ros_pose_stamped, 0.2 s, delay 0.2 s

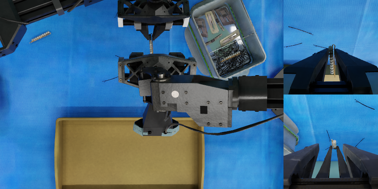R 78 -40 136, 34 -1 -94, 0 100 -1, 31. L 147 -35 95, -35 1 -94, 1 -100 -1, 7. Camera 3 0 699, 0 -2 -100, 0 -100 2
right_pose: {position: {x: 0.0783, y: -0.0405, z: 0.1362}, orientation: {x: 0.000, y: 0.985, z: -0.004, w: 0.173}}
right_gripper: {position: 0.0312}
left_pose: {position: {x: 0.1473, y: -0.0349, z: 0.0952}, orientation: {x: -0.984, y: -0.007, z: 0.177, w: 0.006}}
left_gripper: {position: 0.0075}

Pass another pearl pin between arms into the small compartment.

right_pose: {position: {x: 0.0746, y: -0.0381, z: 0.1403}, orientation: {x: -0.004, y: 0.985, z: 0.003, w: 0.173}}
right_gripper: {position: 0.0324}
left_pose: {position: {x: 0.1433, y: -0.0378, z: 0.1019}, orientation: {x: -0.984, y: -0.006, z: 0.176, w: -0.001}}
left_gripper: {position: 0.0000}
